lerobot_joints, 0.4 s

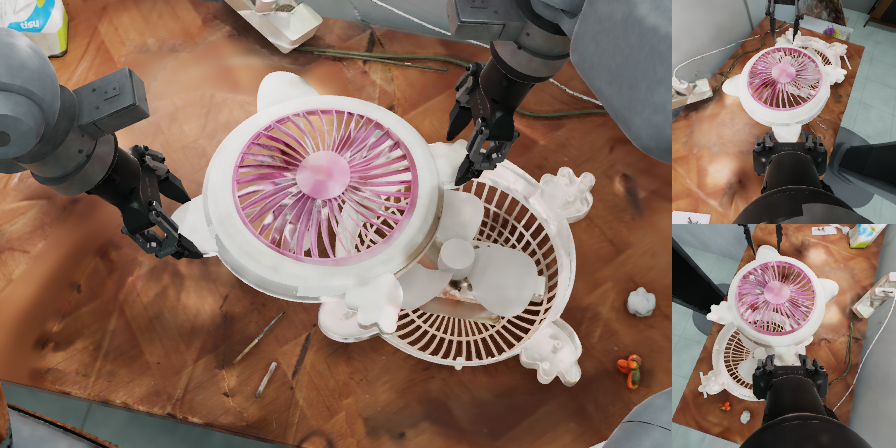R joints 26 73 -85 57 31 -2 -70, 572 -69 146, -11 22 -97, 88 47 1, 56. L joints -32 -23 96 -121 -85 42 -5, 390 160 134, 24 -33 -91, -80 -60 0, 65. Camera 16 -161 986, 45 19 -87, 39 -92 0
{"right_j1.pos": 25.6, "right_j2.pos": 72.8, "right_j3.pos": -85.0, "right_j4.pos": 57.2, "right_j5.pos": 30.8, "right_j6.pos": -2.2, "right_j7.pos": -69.5, "right_grip.pos": 55, "left_j1.pos": -32.3, "left_j2.pos": -22.9, "left_j3.pos": 96.4, "left_j4.pos": -121.2, "left_j5.pos": -84.6, "left_j6.pos": 41.6, "left_j7.pos": -5.2, "left_grip.pos": 64}

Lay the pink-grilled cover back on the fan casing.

{"right_j1.pos": 24.8, "right_j2.pos": 71.9, "right_j3.pos": -85.6, "right_j4.pos": 52.1, "right_j5.pos": 29.5, "right_j6.pos": 7.2, "right_j7.pos": -72.4, "right_grip.pos": 15, "left_j1.pos": -33.2, "left_j2.pos": -33.8, "left_j3.pos": 98.2, "left_j4.pos": -123.4, "left_j5.pos": -102.1, "left_j6.pos": 35.1, "left_j7.pos": -22.6, "left_grip.pos": 25}
